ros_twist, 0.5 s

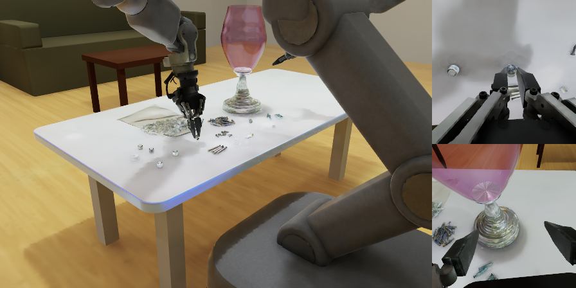R 309 -341 190, 80 19 -57, 25 -97 2, 88. L 280 103 36, -21 1 -98, -13 -99 2, 14. Camera -487 802 452, 64 -66 -40, -72 -70 0

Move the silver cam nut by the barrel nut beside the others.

right_twist: {linear: {x: 0.000, y: 0.000, z: 0.000}, angular: {x: 0.00, y: 0.00, z: 0.00}}
right_gripper: {position: 0.088}
left_twist: {linear: {x: 0.009, y: 0.035, z: -0.031}, angular: {x: 0.03, y: 0.39, z: 0.20}}
left_gripper: {position: 0.000}
